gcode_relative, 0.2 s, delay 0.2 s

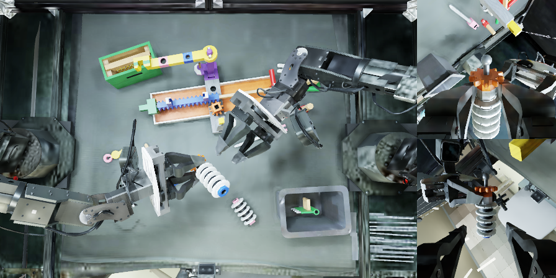R 0 -44 230, -79 59 -16, -29 -59 -75, 56. L -26 10 198, 35 -83 -43, 77 0 64, 22. Camera -5 -7 717, 7 1 -100, 1 -100 0

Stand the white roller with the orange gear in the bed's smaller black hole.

T1 G91 G1 X-0.2 Y0.5 Z-3.5 A-0.4 B0.1 C-0.2 S56.2
T2 G91 G1 X0.0 Y0.0 Z0.0 A0.0 B0.0 C0.0 S0.0
